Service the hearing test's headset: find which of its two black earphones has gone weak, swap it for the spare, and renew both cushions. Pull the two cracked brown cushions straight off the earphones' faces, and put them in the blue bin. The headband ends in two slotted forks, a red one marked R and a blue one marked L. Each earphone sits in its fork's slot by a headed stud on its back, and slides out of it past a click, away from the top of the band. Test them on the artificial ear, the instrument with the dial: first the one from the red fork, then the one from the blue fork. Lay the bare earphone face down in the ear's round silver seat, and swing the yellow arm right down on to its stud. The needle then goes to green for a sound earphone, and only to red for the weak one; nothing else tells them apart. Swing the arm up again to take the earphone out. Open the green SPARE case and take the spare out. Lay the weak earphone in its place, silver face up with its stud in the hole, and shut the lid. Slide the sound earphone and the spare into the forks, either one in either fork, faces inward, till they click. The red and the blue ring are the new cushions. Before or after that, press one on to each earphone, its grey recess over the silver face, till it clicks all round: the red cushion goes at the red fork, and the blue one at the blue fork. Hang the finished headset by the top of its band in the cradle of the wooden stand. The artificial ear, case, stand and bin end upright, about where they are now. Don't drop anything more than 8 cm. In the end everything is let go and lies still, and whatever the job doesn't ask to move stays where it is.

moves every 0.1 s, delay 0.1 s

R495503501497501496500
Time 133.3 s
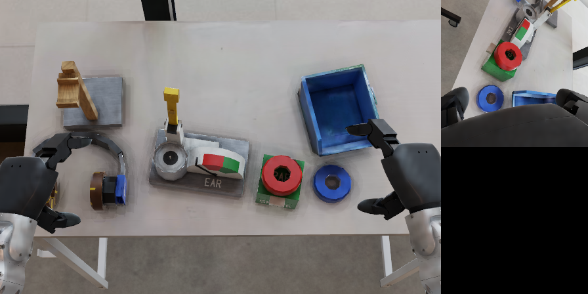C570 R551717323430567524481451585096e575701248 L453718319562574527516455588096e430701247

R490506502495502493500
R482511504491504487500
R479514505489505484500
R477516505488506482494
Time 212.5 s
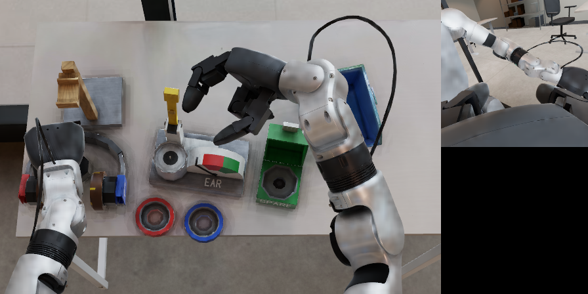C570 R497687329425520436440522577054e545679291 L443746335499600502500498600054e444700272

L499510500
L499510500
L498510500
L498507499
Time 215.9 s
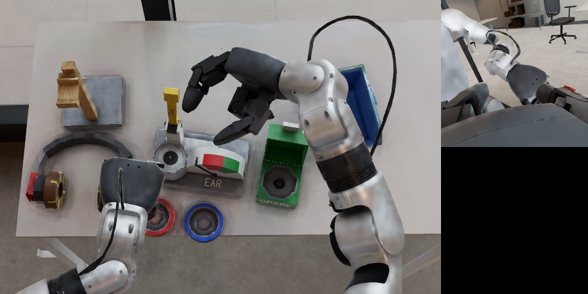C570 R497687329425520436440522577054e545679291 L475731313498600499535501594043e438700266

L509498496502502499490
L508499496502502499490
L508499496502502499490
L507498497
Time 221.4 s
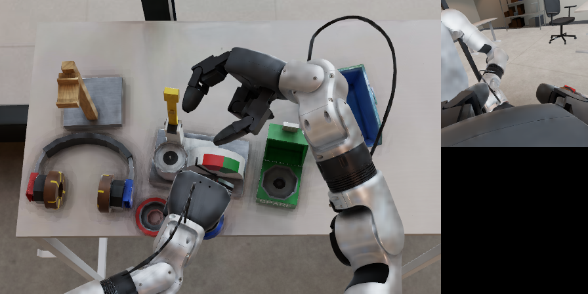C570 R497687329425520436440522577054e545679291 L496746313501600505561495579043e452708268

L494516489493499502490
L494515489493499502490
L494513490493499503490
L494513490494499503490
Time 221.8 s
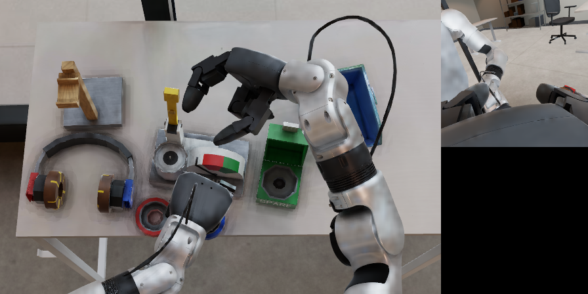C570 R497687329425520436440522577054e545679291 L497747312502600504561495579043e452708268

L494513490494499503490
L494513491494499503490
L494513491494499503490
L494513491494499503490
L494513490494499503490
L493513490494499503490
L495510492495500503490
L496506494495500502490
L498502497496500502490
L499499499497500501490
hold
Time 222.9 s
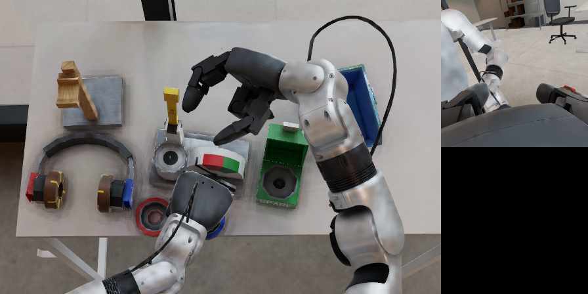C570 R497687329425520436440522577054e545679291 L497747312501600502561498579043e452708268

hold
hold
hold
hold
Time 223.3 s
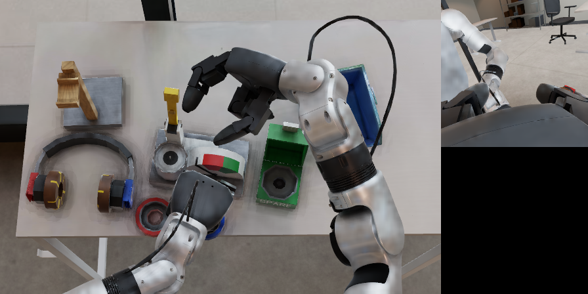C570 R497687329425520436440522577054e545679291 L497747312501600501561498579043e452708269

L499500499500499500516
L500500499500499500516
L499500500500500500512
L500500501501500500509
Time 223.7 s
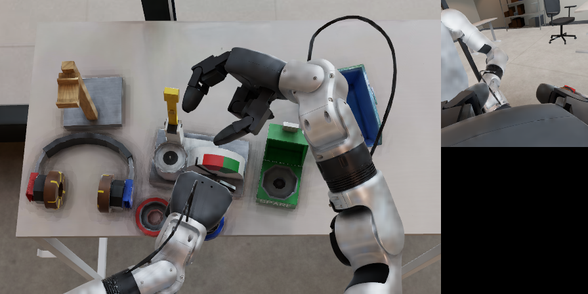C570 R497687329425520436440522577054e545679291 L496747312500600500560499580047e452708269

L501500500501500500507
L501500501501500500506
L500499501501500500505
L500500500500500500505
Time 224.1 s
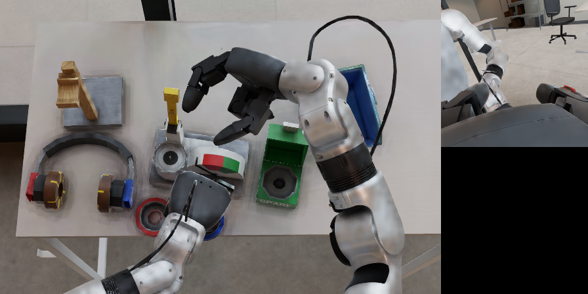C570 R497687329425520436440522577054e545679291 L496747312500600501560499580049e451707269

L501500500500500500505
L501500500500500500505
L500491500500500501505
L500483500500500501505
L491474500500501500505
L478472500500500500505
L469475501500500499505
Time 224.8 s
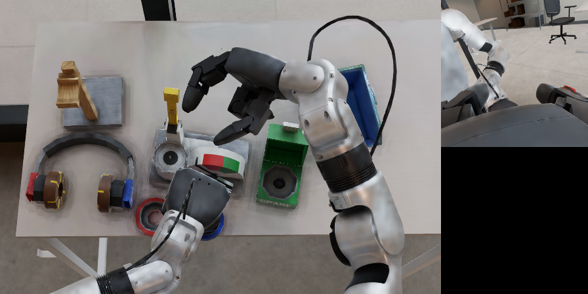C570 R497687329425520436440522577054e545679291 L492740312498600501560500580050e448705269

L472480499500501498505
L475487498499501498505
L482489499499501497505
L485491500500500498505
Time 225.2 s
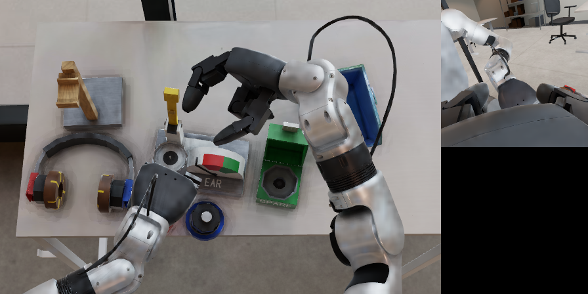C570 R497687329425520436440522577054e545679291 L482735312498600501561500580050e439701266

L487493500500500498505
L489494501
L491494501
L492495500
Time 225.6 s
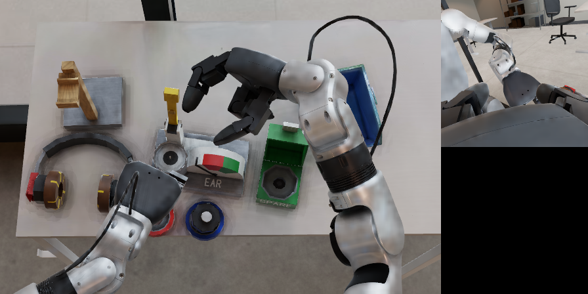C570 R497687329425520436440522577054e545679291 L478734312499600501561499579050e435698264

L491496500
L491496500
L491495501
L494496501
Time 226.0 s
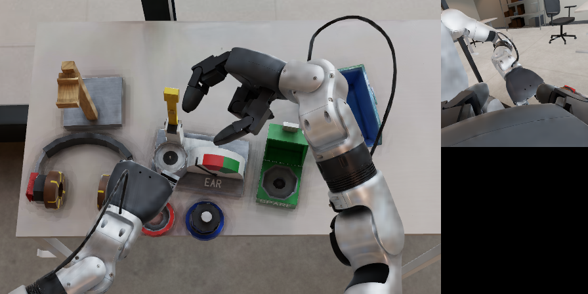C570 R497687329425520436440522577054e545679291 L475733312500600501561499579050e433697263

L497497501
L499499500
hold
L498499500
L498499500
hold
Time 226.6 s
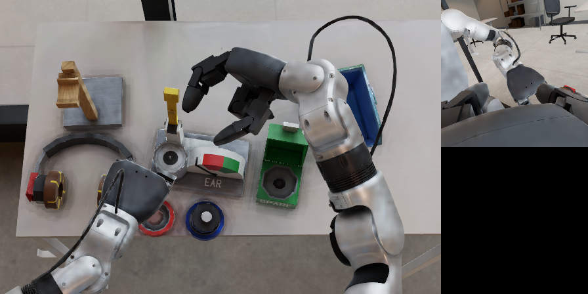C570 R497687329425520436440522577054e545679291 L474732312500600501561499579050e433696263

hold
hold
L510502500500500500505
L521504500500500500505
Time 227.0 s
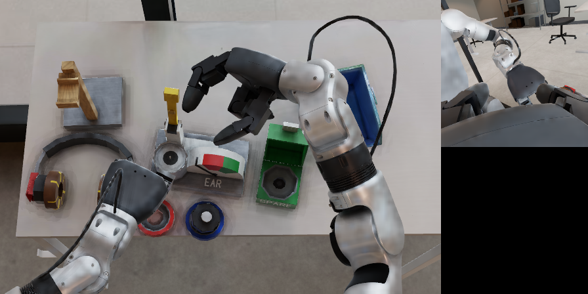C570 R497687329425520436440522577054e545679291 L477732311502600501561498579050e435698264

L531506500500500501507
L534508500500500502507
L528507500500500503506
L528509500501499503507
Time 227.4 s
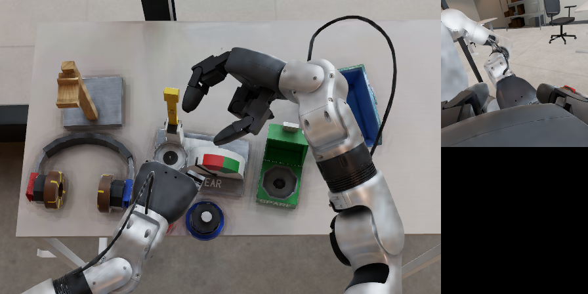C570 R497687329425520436440522577054e545679291 L488734311503600500562498579052e442702268

L528509501501499503506
L525508501501500502506
L512512501501500503506
L504517501501500502505
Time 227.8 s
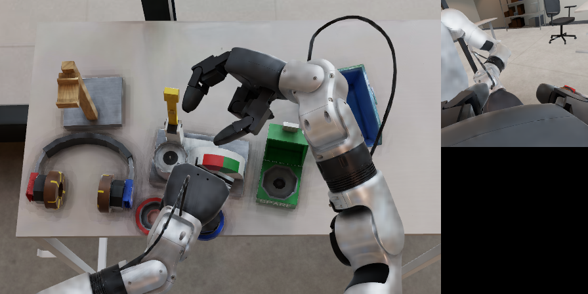C570 R497687329425520436440522577054e545679291 L496737311501600500561499579053e449705270

L501513501501500501505
L501512500500501501505
L503512498500501501505
L502513498500501501505
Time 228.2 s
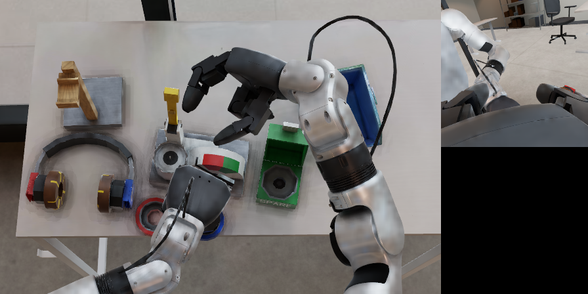C570 R497687329425520436440522577054e545679291 L495741312500600501560499580053e450706269

L502511498500501500505
L503509498500502500505
L503509498499501500505
L502509499500501501505
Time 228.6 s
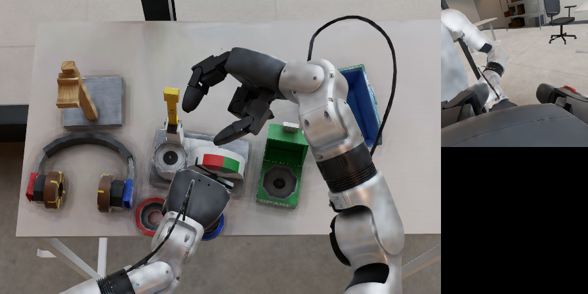C570 R497687329425520436440522577054e545679291 L495744312500600502560499580054e451707268

L503509498500501500505
L502506498
L503504498
L503502498499501501469
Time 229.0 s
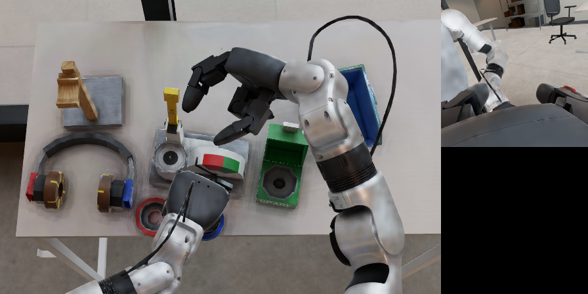C570 R497687329425520436440522577054e545679291 L496746312500600502560498580054e451708268

L502502498499501501469
L503501498499501501477
L503501498500501500485
L502501499500501500485
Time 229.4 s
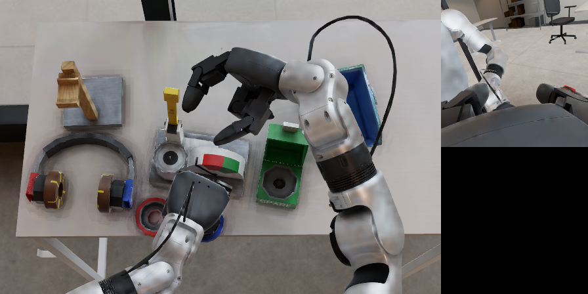C570 R497687329425520436440522577054e545679291 L496746312500600501560499580043e452708268

L502501499500501500485
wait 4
L500502498
L501503497498501500490
L501504494497501501490
L501506492496501501490
L501507491495501501490
L502509489495502500490
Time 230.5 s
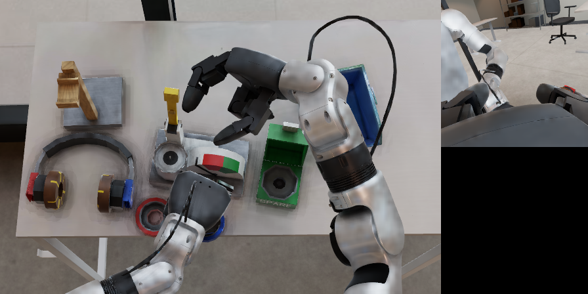C570 R497687329425520436440522577054e545679291 L496746312500600502560499580043e452708268

L503510488494502500490
L503510488494502500490
L503511487494502501490
L503512486493502501490
L503511486494502501490
L503511486494502500490
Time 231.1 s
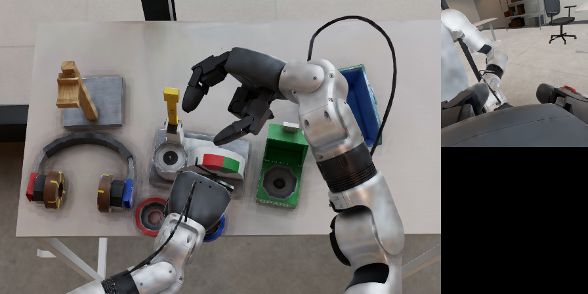C570 R497687329425520436440522577054e545679291 L496747312500600502560499580043e452708268

L503511486494502500490
L503511486493502500490
L503511486493502501490
L503511486493502501490
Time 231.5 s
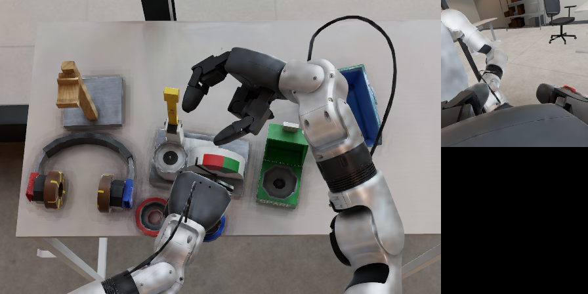C570 R497687329425520436440522577054e545679291 L496747312500600502559498580043e452708268

L503511486493503501490
L503510486493503500490
L503510486493503500490
L502510487494502500490
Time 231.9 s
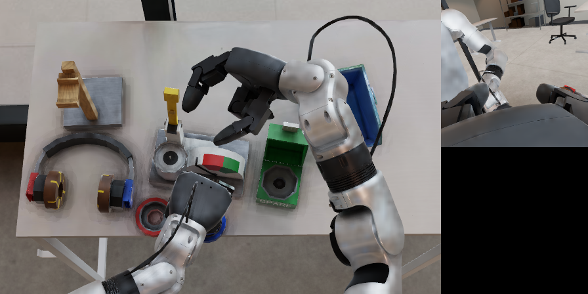C570 R497687329425520436440522577054e545679291 L496747312500600501560499580043e452708268

L502510487494501501490
L501509487494501501490
L501509488494501501490
L500508490495501501490
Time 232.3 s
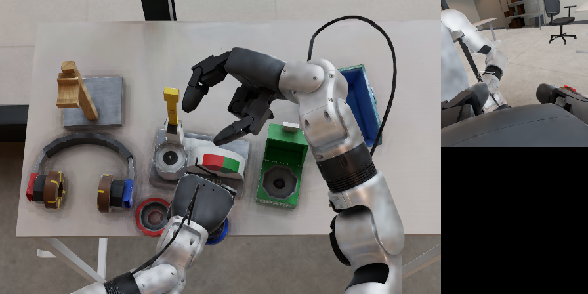C570 R497687329425520436440522577055e545679291 L497748311500600500561500579043e453708268

L499508490495501501490
L497509491495500501490
L495510491494500502490
L492512491494499503490
L489514492494498503490
L489512495495498503490
L489510497495498503490
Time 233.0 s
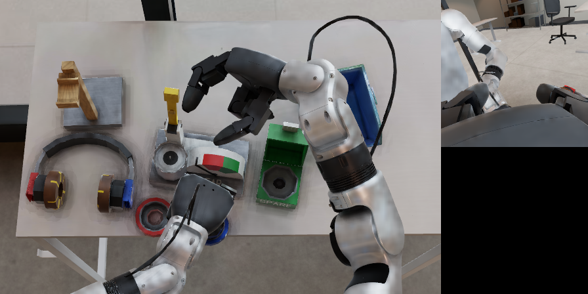C570 R497687329425520436440522577055e545679291 L497748311500600500561500579043e452708268

L488510497495497503490
L487509499496497503490
L486509501497496503490
L486508502497496503490
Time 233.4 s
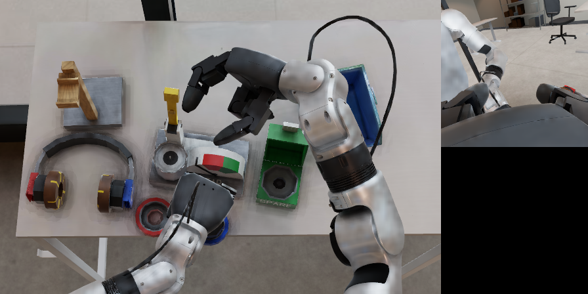C570 R497687329425520436440522577055e545679291 L497748311500600500562500578043e452708268

L485508504498495503490
L484507505498495504490
L484507503498495504490
L485507501498496503490
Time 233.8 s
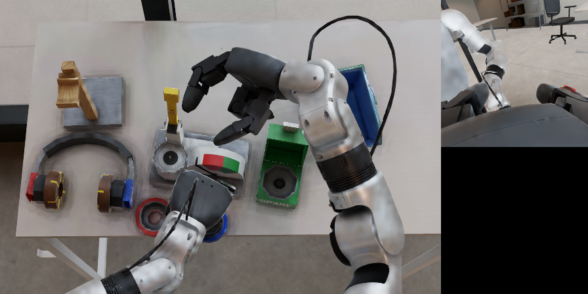C570 R497687329425520436440522577055e545679291 L496748313500600500562500579043e452708268

L486507500498496503490
L487507500497496503490
L488507499497496503490
L488507499497496503490
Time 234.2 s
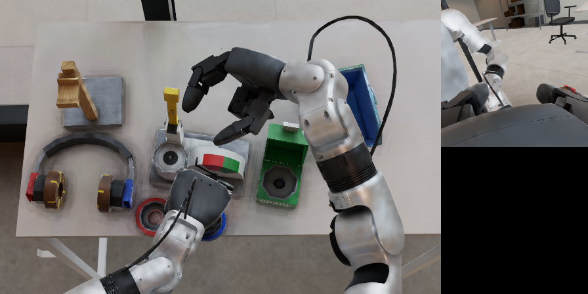C570 R497687329425520436440522577055e545679291 L496748313500600500562500579043e452708268

L488507499497496503490
L488507499497496503490
L491505499498497502490
L493503499499498501490
L496500500500499500490
L499498500501499499490
L499499500501499499516
L499499500501499499516
L499499500501500500512
L499498501501500500509
